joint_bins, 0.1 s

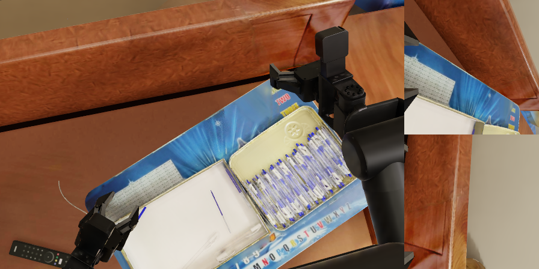R joints 11 -7 1 -122 -5 52 5, 457 -218 187, 80 12 -59, 15 -99 -1, 107. L joints 45 34 -5 -117 0 8 -15, 237 205 95, 63 -45 -63, -66 -74 -12, 53. Camera 163 43 934, 22 -5 -97, -21 -98 0

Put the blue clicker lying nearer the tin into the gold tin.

128 128 128 128 128 128 128 255 130 130 127 130 127 124 127 123
